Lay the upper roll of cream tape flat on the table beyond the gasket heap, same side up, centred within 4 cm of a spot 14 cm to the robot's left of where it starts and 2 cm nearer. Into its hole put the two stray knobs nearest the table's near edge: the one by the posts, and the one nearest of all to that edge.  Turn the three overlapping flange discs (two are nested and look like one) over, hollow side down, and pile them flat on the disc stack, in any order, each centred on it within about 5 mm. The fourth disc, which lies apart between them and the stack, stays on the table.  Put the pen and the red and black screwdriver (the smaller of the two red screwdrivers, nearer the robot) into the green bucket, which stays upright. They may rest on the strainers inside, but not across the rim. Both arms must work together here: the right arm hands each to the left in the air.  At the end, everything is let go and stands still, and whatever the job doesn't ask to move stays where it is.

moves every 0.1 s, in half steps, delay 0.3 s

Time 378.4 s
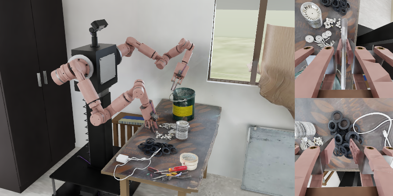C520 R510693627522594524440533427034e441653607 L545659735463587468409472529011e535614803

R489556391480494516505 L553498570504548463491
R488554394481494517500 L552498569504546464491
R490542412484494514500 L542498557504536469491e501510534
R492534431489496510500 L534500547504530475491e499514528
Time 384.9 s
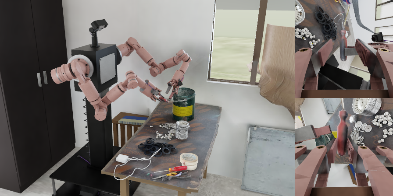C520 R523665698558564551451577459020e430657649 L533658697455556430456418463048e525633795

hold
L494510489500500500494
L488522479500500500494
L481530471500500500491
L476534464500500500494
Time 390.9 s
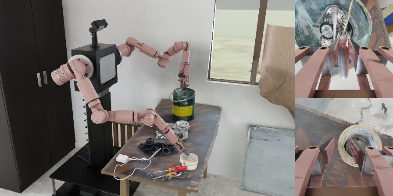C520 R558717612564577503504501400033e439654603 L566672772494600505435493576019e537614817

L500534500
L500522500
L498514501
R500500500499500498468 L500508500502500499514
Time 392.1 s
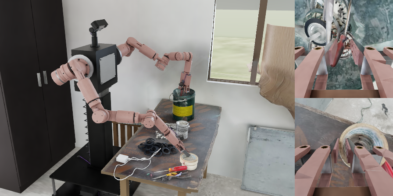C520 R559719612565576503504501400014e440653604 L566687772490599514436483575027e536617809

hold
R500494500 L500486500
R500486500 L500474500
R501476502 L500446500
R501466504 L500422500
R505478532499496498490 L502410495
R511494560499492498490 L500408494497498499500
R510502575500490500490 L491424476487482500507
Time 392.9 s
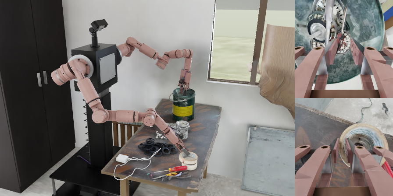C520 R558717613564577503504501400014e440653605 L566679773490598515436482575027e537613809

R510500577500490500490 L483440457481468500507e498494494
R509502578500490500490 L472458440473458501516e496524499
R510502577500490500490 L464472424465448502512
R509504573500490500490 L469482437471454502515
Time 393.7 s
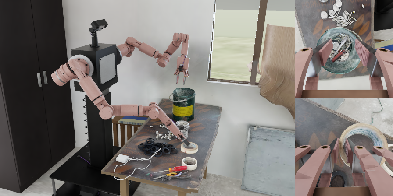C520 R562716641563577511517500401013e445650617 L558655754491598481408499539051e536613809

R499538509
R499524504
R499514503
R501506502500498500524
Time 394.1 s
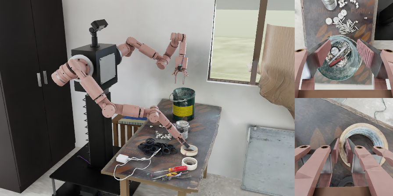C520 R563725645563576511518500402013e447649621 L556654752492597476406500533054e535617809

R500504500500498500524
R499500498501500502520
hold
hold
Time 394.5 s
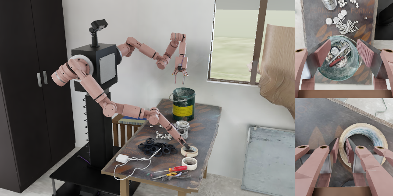C520 R563726646564576512518500402024e447648622 L556654752492597476406500533054e535617809

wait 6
R498488501
R496478499
R490456501
R483442506499498498500
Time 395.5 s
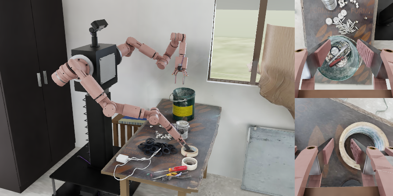C520 R562726646563577512518501402036e447649621 L556654752492597476406500533054e535617809

R445452530500488500500
R408466556499482503500
R394476565497480503500
R397476569497478503500
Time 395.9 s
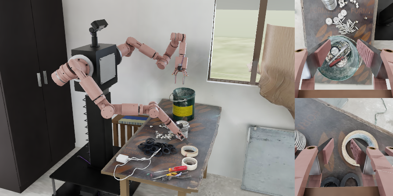C520 R559716648563576514520501402036e444652619 L556654752492597476406500533054e535617809

R403482575498480507500
R412488580496482508500
R422496590495482510500
R426500596494482513500
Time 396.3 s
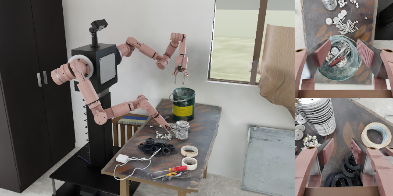C520 R535710663557579522536500407036e434660616 L556654752492597476406500533054e535617809

R430502601492482513500e505496566
R433504603492482513500e505492575
R433504604492482513500
R433504604492482513500
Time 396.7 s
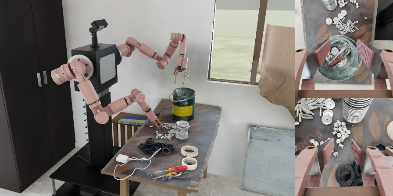C520 R518711683546585525548499412036e433660624 L556654752492597476406500533054e535617809

R433504603492484513500
R433506603492484513500
R458518591493486511500
R484530580496490508500
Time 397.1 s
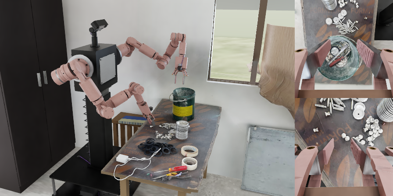C520 R506712702535591524558499419036e434657638 L556654752492597476406500533054e535617809

R505536551498494505500
R520532531
R514518514
R502504506
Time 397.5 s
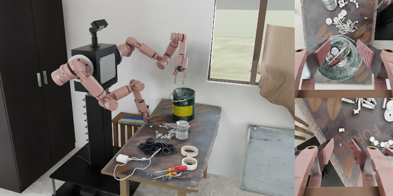C520 R499718721526594523565501424036e436650651 L556654752492597476406500533054e535617809

Re506498492
Re506500492
hold
hold
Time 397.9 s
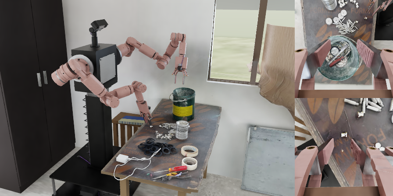C520 R500720723525594523565501424036e437647654 L556654752492597476406500533054e535617809

hold
hold
R507506502
R513512506
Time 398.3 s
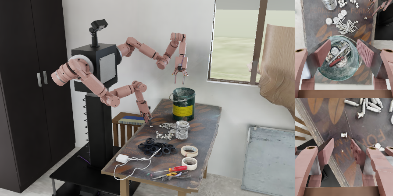C520 R501720722526594523565500424036e438646655 L556654752492597476406500533054e535617809

R521520512
R528528518
R517526511
R506520504
R503514501
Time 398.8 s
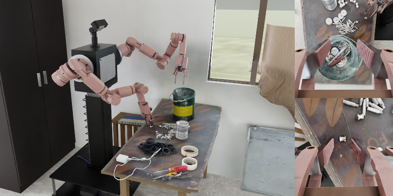C520 R504724724526594523565501424036e439644656 L556654752492597476406500533054e535617809

R500510500
R500504500500500500472e508496493
R500500500500500500472e507496491
R502498499499500498482
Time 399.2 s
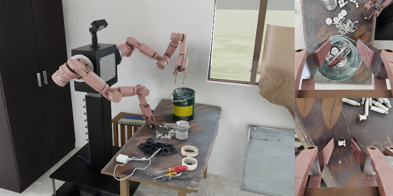C520 R506729725525594523565501424036e441640659 L556654752492597476406500533054e535617809

R500502500500502500494
R500502500500500500494
R500498500500500500494
hold
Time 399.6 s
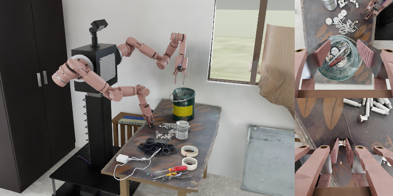C520 R506728725526594523565500424015e442639658 L556654752492597476406500533054e535617809

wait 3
R499486498
R497472497
R498448488
R499430479501502497490
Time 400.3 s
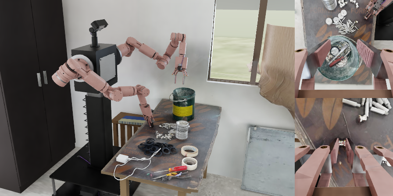C520 R506727725526594523565500424015e442640658 L556654752492597476406500533054e535617809

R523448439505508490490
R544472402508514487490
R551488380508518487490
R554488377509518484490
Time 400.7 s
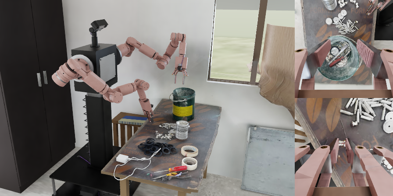C520 R507716721528593524564500423015e442643652 L556654752492597476406500533054e535617809

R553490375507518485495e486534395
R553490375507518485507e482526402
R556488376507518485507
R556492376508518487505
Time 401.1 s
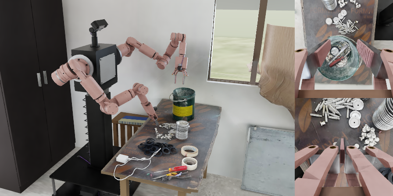C520 R519712694542587525552499415000e439654629 L556654752492597476406500533054e535617809

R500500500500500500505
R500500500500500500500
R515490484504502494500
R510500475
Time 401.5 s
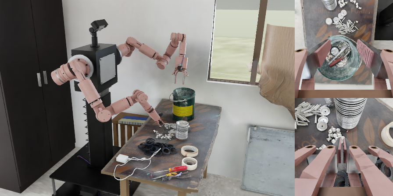C520 R527711676551583524544499410004e436658615 L556654752492597476406500533054e535617809

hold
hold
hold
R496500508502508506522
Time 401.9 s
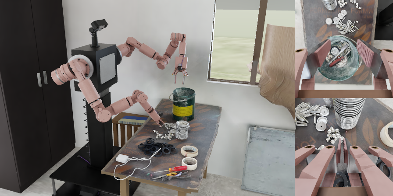C520 R528709675553581525543499410005e436658616 L556654752492597476406500533054e535617809

R490502514505518509522
R480506533509534518514
R473508548511548526500
R468506560514554527500
R466508559516556528500
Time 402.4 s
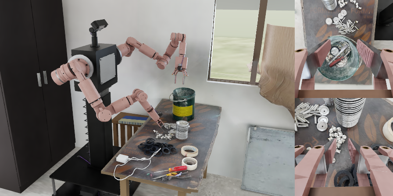C520 R525711678549585520529506404026e436657623 L556654752492597476406500533054e535617809

R465508561517558530500
R465508561515558531500
R465506561515556529500
R465506561515556529500
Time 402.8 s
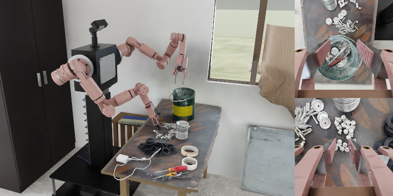C520 R518714689536593511483518403026e438652642 L556654752492597476406500533054e535617809

R469516556513546525500
R474522552511538519500
R481528536506520511500e517470511
R490530525e514484497
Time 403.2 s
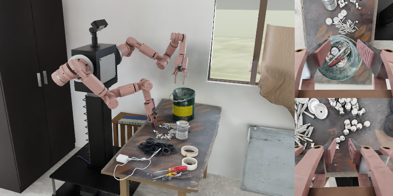C520 R511716700521597509446520418026e441643656 L556654752492597476406500533054e535617809

R498520505
R498504501
hold
hold
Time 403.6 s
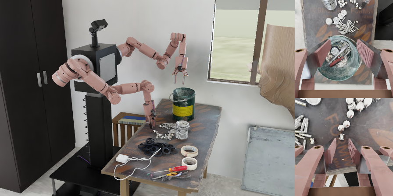C520 R508721707516598511435519426026e443638659 L556654752492597476406500533054e535617809

hold
R504508501
R508514499
R511522500
R511526502
R505520502
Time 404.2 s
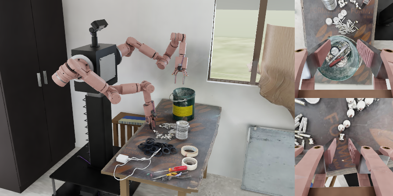C520 R509723707516598511435519427026e444637659 L556654752492597476406500533054e535617809

R502512499e516480497
R500506500e511486494
R503502497
hold
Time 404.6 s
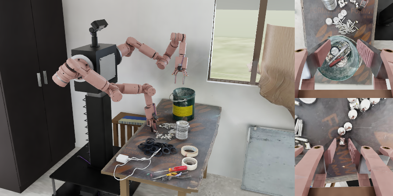C520 R510727708515598512435519427026e446633660 L556654752492597476406500533054e535617809

hold
hold
R500502500
R500504500
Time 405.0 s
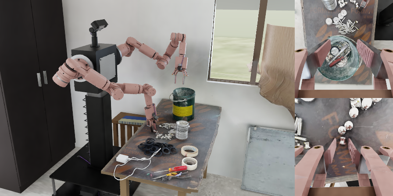C520 R510728707516598511435519426026e447632659 L556654752492597476406500533054e535617809

hold
R500502500
R499504498
R500504500
R500504500e508486499
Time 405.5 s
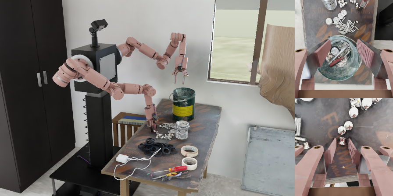C520 R510728707516598511435519426026e447632659 L556654752492597476406500533054e535617809

R498506501e510486499
R503504497
R501504497
R500500500
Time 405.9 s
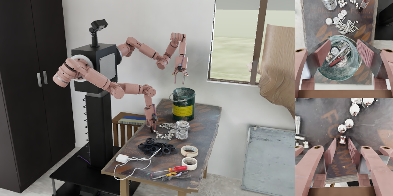C520 R510729708516598511435519427026e448631659 L556654752492597476406500533054e535617809

R500500500
R500500500
hold
hold
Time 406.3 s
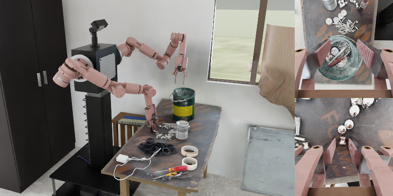C520 R510729708516598511434519427027e449630658 L556654752492597476406500533054e535617809

hold
R499502498500500500481
R500500500500500500481
R500500500500500500488
R500500500500500500494
R500502500500500500494
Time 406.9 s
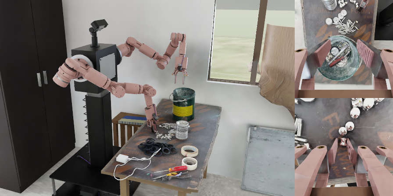C520 R511729707516598511435519427014e449630658 L556654752492597476406500533054e535617809

R500500500500500500494
hold
hold
hold
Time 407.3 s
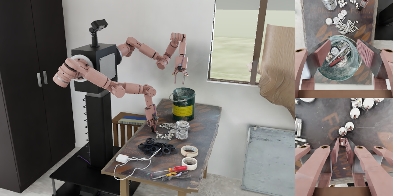C520 R511729707516598511435519427014e449631658 L556654752492597476406500533054e535617809

hold
R498484501
R497470503
R497450499499496496490
R500432494498492494490
R518450462492472484490
R536470434488454472490
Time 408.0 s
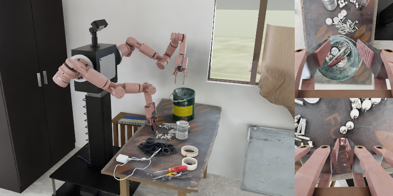C520 R510722707517598510436519426014e448634655 L556654752492597476406500533054e535617809

R540486416485448469490
R542488411484446467490
R544488408484446467490
R541488407482446468490
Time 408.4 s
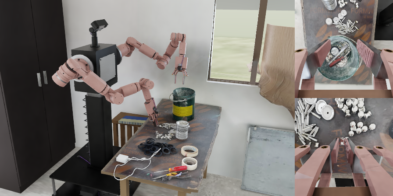C520 R517713696531595510464521409014e446644642 L556654752492597476406500533054e535617809

R543488406482448468490
R545490405484450467490
R553496405488462472490
R561500402490474478490
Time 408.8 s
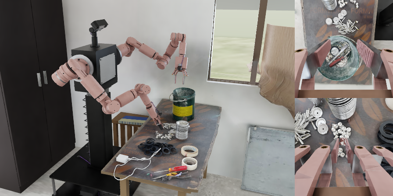C520 R526710678548586516510513401014e443650618 L556654752492597476406500533054e535617809

R573506402492490484490
R582512403496504489490
R590516406499512492490
R594516407501518496490
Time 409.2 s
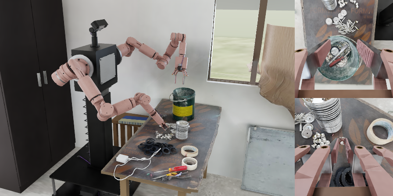C520 R539710658559578521532501405014e441649600 L556654752492597476406500533054e535617809

R586522419501518496490
R580526433502514495490e530486542
R552546467502508499490
R529558498
